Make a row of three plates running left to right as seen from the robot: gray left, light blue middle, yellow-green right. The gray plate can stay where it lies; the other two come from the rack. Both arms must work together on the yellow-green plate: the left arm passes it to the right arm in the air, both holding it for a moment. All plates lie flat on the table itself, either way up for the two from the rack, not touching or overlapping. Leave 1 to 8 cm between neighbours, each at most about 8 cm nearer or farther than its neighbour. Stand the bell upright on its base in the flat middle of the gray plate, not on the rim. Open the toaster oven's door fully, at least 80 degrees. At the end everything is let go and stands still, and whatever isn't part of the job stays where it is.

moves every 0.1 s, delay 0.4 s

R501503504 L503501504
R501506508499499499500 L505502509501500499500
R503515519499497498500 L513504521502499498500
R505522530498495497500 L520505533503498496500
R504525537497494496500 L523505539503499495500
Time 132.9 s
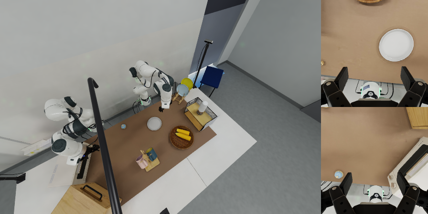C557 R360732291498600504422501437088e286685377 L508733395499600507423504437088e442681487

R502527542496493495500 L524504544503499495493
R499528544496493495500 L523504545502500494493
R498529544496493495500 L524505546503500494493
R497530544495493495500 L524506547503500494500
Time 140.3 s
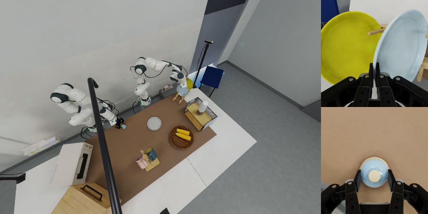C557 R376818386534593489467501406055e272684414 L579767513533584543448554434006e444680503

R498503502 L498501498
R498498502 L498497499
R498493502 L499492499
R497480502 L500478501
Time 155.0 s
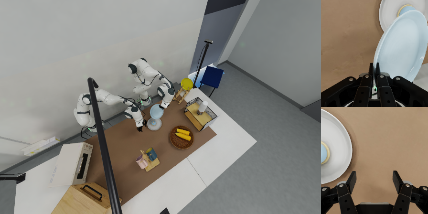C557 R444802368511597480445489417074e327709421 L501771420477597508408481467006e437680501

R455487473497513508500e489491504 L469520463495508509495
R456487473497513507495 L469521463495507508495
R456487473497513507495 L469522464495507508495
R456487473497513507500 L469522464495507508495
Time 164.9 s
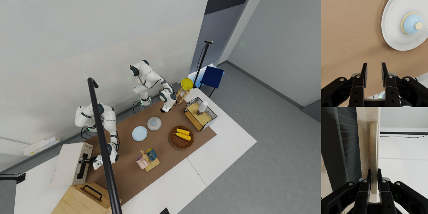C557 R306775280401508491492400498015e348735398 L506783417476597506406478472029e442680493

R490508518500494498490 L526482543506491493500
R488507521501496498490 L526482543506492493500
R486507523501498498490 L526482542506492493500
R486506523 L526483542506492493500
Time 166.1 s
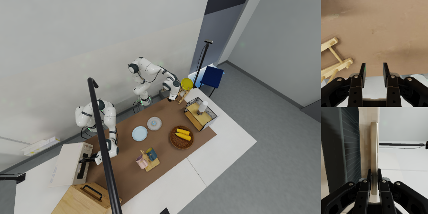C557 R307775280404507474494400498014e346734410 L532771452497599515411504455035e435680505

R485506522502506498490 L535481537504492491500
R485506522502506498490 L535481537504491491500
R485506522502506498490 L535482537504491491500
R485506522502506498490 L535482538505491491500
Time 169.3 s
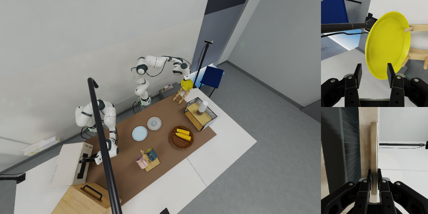C557 R307775280404507474494400498014e346734410 L588749526534585541447553434046e447680503

R485507522502506498490 L508500506502497499500
R485506522502506498490 L508498506502497499500
R485506522502506498490 L508498506502497499500
R485506522502506498490 L508497506502497499500
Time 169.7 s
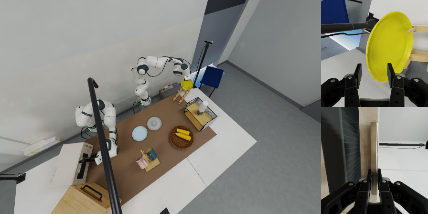C557 R307775280404507474494400498014e346734410 L589751528534584541447553434046e448681502

R485506522502506498490 L507498505502497499500
R485506522502506498490 L506498504501498499500
R485506522502506498490 L504498502
R485507522502506498490 L502499501
R485506522502506498490
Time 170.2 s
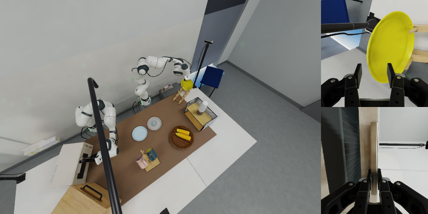C557 R307775280404507474494400498014e346734410 L590751528534584542448554434046e449681502

R485506522502506498490
R485507522502506498490 L498500500
R485506522502506498490 L498500500
R485506522502506498490 L498500500
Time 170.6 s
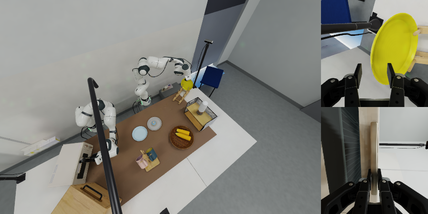C557 R307775280404507474494400498014e346734410 L592751529534583544449555434046e451681501

R485506522502506498490 L498500500
R485507522502506498490 L498500499
R485507522502506498490 L498500499
R485506522502506498490 L498500499
R485507522502506498490 L498500499
R485507522502506498490 L498500499
R485506522502506498490 L498500499
R485506522502506498490 L498500499
R485506522502506498490 L498500499
R485506522502506498490 L498500499
R485506522502506498490
R485506522502506498490 L498501499
R485507522502506498490
R485506522502506498490
R485506522502506498490
R485506522502506498490
R485506522502506498490
R485506523502506498490 L502504502
R486506523502506498490 L504508504
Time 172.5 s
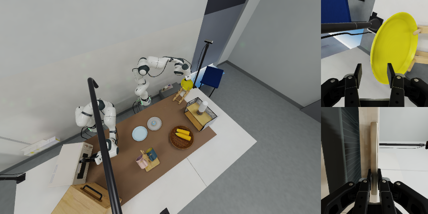C557 R307775280404507474494400498014e346734410 L591751529533584543449555433046e451681501

R486506524502505497490 L508517509
R486506525502505497490 L512524513
R487506526502504497490 L514525515
R487506527502504498490 L515523514
R487506527502504498490 L513516510
R487506527502505498490 L511510507
R487506527502505497490 L509505505
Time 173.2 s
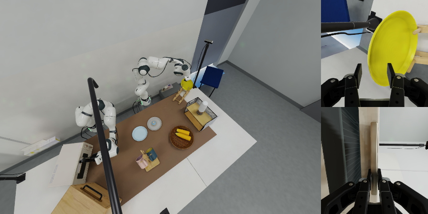C557 R307775281404507473494400498014e346734410 L591754531533584543449554433046e451681501

R486506527501506497490 L508503504
R486506526501506497490 L508502504500500499460
R486506526501506497490 L508502504500500499460
R486506526502506497490 L507503503500500500460
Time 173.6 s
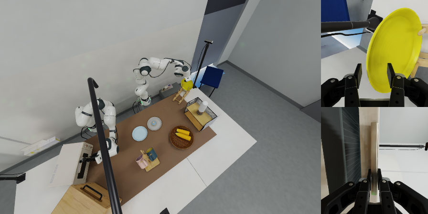C557 R307775281404506472494400498014e346734412 L593759533533584544449555434046e454682500

R486506525502507497490 L506502502500500500470
R485506525502507497490 L503504499500500501485
R485506525502507497490 L501507497500500502495
R485506525502507497490 L500507496500500502495
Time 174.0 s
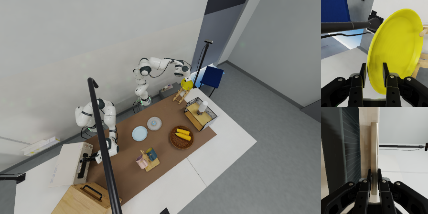C557 R308775281405507471494400498014e346734412 L594759534534583544450555434024e454682500

R485506525502507497490 L499507496500500502495
R485506525502507497490 L499507496
R485506525502507497490 L498507496
R485506525502507497490 L498507496
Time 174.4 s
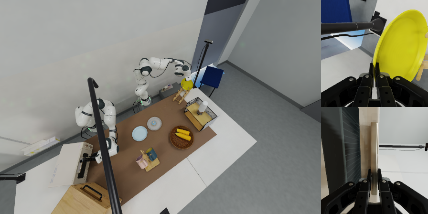C557 R308775281405507471494400498014e346734413 L595758535535583544450556434005e455682500

R485506525502507497490 L498507496
R485506525502507497490 L498502497
R485506525502507497490 L499498497
R485506525502507497490 L500483499
R485506525502507497490 L501469502
R485506525502507497490 L502456504
R485506525502507497490 L502451506
R485506525502507497490 L501454506
R485506525502507497490 L499461505
R485506525502507497490 L498468505
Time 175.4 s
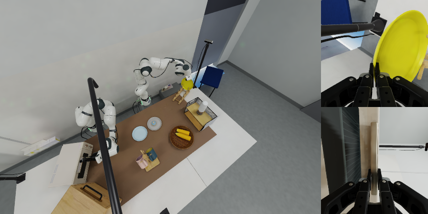C557 R308775281405507471494400498014e346734413 L596753535534583543450555434005e456682499

R485506525502507497490 L497472505
R485506525502507497490 L497476505
R485506525502507497490 L497479505
R485506525502507497490 L497481505
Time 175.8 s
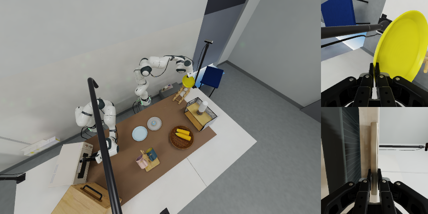C557 R308775281405507471494400498014e346734413 L598743536535583543450555434005e456682499

R485506525502507497490 L497482505
R485506525502507497490 L497482506
R485506525502507497490 L497482506
R485506525502507497490 L497485506
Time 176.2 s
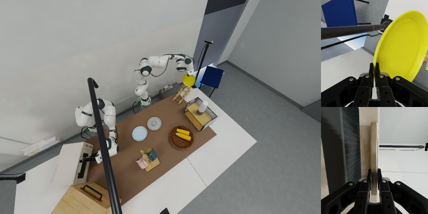C557 R308775281405507471494400498014e346734413 L598739536535583543449555434005e456682499

R485506525502507497490 L497488505
R485506525502507498490 L496491504
R485506525502507498490 L496492504
R485506525502507498490 L497493504
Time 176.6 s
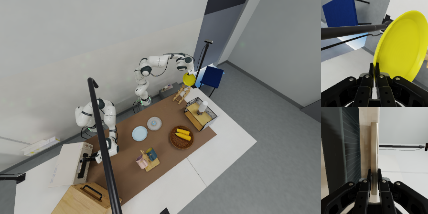C557 R308775281405507471494400498014e346734413 L599736537535583543449555434005e456682499

R485506525502507497490 L498495503
R485506525502507497490 L499497502
R485506525502507498490
R485506525502507498490
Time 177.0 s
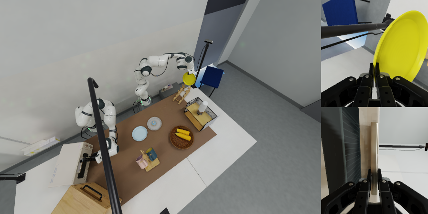C557 R308775281405507471494400498014e346734413 L598734537534584543449555434005e456682499

R485506525502507498490
R485506525502507498490
R486506525502507498490 L496501496
R486506526502507498490 L493501492499501501495
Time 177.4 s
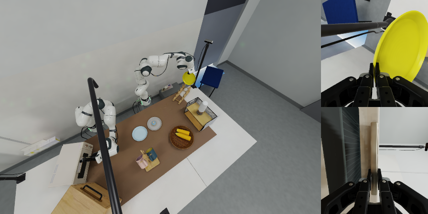C557 R308775281405507471494400498014e346734413 L598733538533584544449555434005e456682499

R487505526502507497490 L484501482498501502496
R488504527502507497490 L475501472496502504496
R489504527502507498490 L467501463495503505496
R489503528502507498490 L461501458494504505496
R490503528502507498490 L458503456493504505496
R490502528502507498490 L456504456493504505496
R491502525502508498490 L456505457493503505496
R492502522502510498490 L456505457493502505496
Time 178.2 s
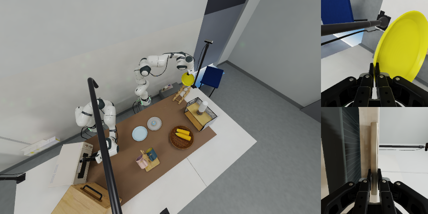C557 R308775281405507471494400498014e346733413 L594733532529586542446551434005e454682500

R495502516502513498533 L456506457493502505496
R498502509502517498533 L457507457493502505496
R502503506502517497540 L457509457493502504496
R510502496502514498532 L457511458493501504496
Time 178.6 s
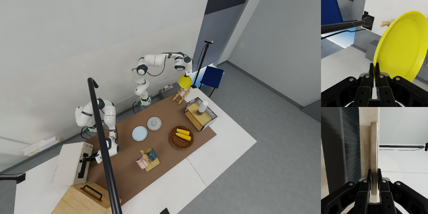C557 R308775281405507471494400498014e346733412 L584733520525589537439544434005e448680501

R518500493502509495519 L457513458493501505496
R522499494503506492507 L457515459493501505496
R525497496503504490500 L458515459493501505496
R518495498505504484500 L458515460493501505496
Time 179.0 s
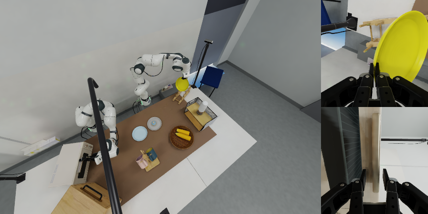C557 R306776283402508482492400499049e347734407 L573735507519593531434536434005e442680504

R510492497506503478500 L458515460494501505496
R501488496507503473500 L458515461494501505496
R497487495507503470500 L457515461494501505496
R496489494507501468500 L457515461494501505496
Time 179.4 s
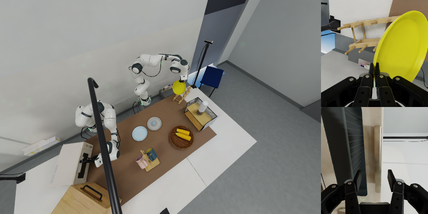C557 R312777280402515484485401499056e346732402 L564738496514596525429527435005e437680505

R496492494507500467500 L457515462494501505496
R496495495508499468500 L458514462494501505496
R497497498507498470500 L459514464494501504496
R499499500506498477500 L468511474496500503496
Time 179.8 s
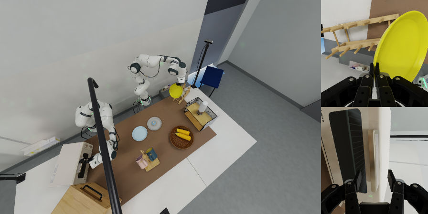C557 R311773279407535487465406498056e343724400 L555742486509598520426520436005e435680506

R502501502505498484500 L470510477497499502496
R503502502504497489500 L472509480497499502496
R504501502504497492500 L473508480497499502496
R503500501503497494500 L475507482497498502496
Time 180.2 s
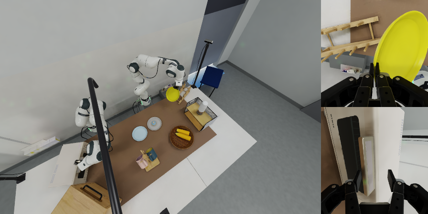C557 R309770276420560490441420495056e334710398 L546745475503599515423512438005e432680508

R502499501503498495500 L478506485497498502496
R501498500502498496500 L481506488498498501496
R501497500502498496500 L482506489
R501497500502498496500 L483505491498498500496
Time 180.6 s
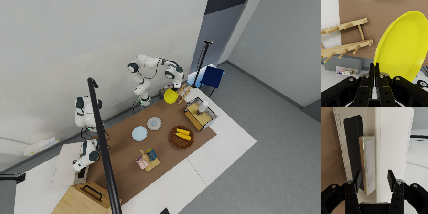C557 R309771276427568492432427493056e328704397 L541747469500599513421508439005e431680509

R501497500502497497500 L483505491
R501498500502498498500 L484504491498498501496
L484504491
L486504493
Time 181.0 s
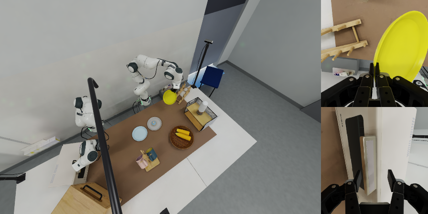C557 R309771277429570492430429492056e327703397 L538748466498599511421506439005e431680509

L488503495
L489503496499497499496
L489502497499497499496
L489502497499497499496
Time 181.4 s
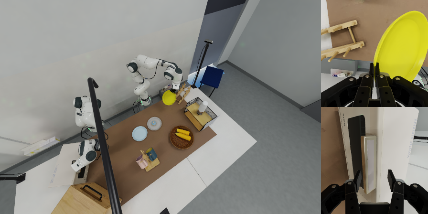C557 R309771277431572492429431490056e326703397 L537749464497599510420504440005e430680509

L489502497499497499496
L491502497
L494502498
L498501499
hold
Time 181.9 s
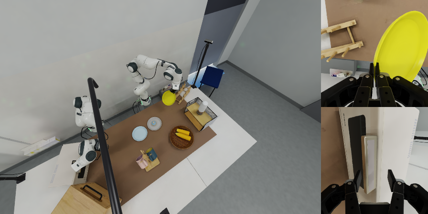C557 R309771277431572492429431489056e326703397 L536749464497599510421504439005e430680509

L503501499
L504501499
L504501499
L503501500
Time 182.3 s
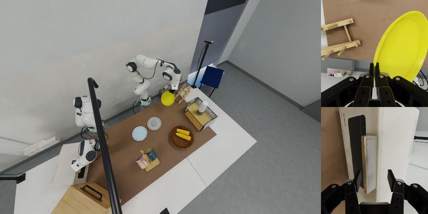C557 R309771277431572492429431489056e326703397 L533749463497600509422503438005e428681511

L503500500
L502500500
L502500501
L502500501
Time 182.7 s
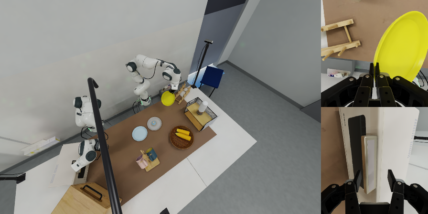C557 R309771277431572492429431489056e326703397 L533750463497600509422504438005e428681511

L502500501
L502500501
L502500501
L502500501
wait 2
L502499501
L502499501
R500504499 L499499498
R499509499 L496500495500501501496
R499519498 L489503488499501503496
R499529498 L483505481498502504496
R499531497 L476506474497502505496
R499529498 L471508470496502506496
R503521499497501503500 L468509470496502507496
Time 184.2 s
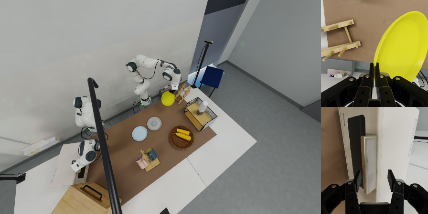C557 R309771277431572493429431489056e326703396 L533750463498600509422504438005e428681511

R508515499497501505500 L466509471496502507496
R517513500496501511500 L465509472497502507496
R524514501496501517500 L465509472497501507496
R530516502496500522500 L464508473497501507496
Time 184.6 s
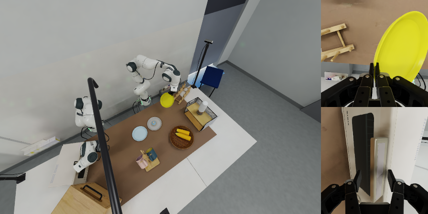C557 R309778276431572493429431488056e328705395 L530751456495600506420500440005e429681511

R533519502496500525500 L464508473497501507496
R532520502496500526500 L464508473497501507496
R530520502497501525500 L465508473496501507496
R525514501497502520520 L465508473496501507496
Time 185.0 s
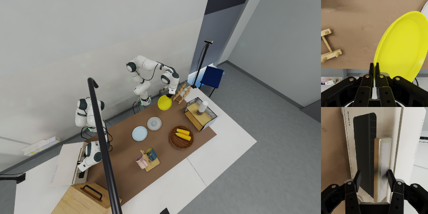C557 R312780277424565492436424490056e333710396 L523754447490599503418494443005e429681510

R521507501498502515520 L466509474496501507496
R514502500498503509520 L466509473497501507496
R511494499497502505507 L467509472497501507496
R511494499497502500500 L468509471496501506496
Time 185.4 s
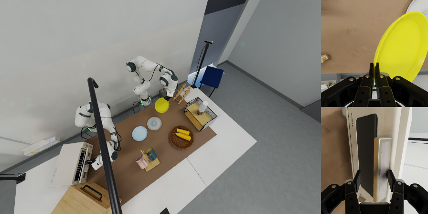C557 R322783278411544488456410492056e343723396 L515756439485599500418488445005e429681510

R511498501498502498500 L468509471496501506496
R514506502498502494500 L469510471496501506496
R517515502499502491500 L469510472496501506496
R520523503499502489500 L469510471496501506496
